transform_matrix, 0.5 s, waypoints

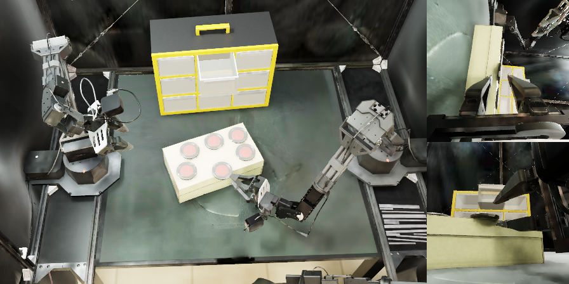R -106 9 99, 55 83 -10, -1 12 99, 43. L -56 305 265, 14 -68 -72, 97 23 -2, 61. Camera -747 101 1264, 56 -3 -83, -4 -100 0
right matrix: -0.836 -0.008 0.549 -0.106 0.544 0.123 0.830 0.009 -0.075 0.992 -0.099 0.099; gripper: 0.043
left matrix: -0.177 0.974 0.143 -0.056 0.696 0.227 -0.682 0.305 -0.696 -0.022 -0.718 0.265; gripper: 0.061

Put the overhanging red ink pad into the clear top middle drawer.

right matrix: -0.817 -0.011 0.576 -0.094 0.576 0.014 0.817 0.027 -0.017 1.000 -0.005 0.108; gripper: 0.042
left matrix: -0.166 0.974 0.151 -0.058 0.688 0.224 -0.690 0.303 -0.706 -0.010 -0.708 0.268
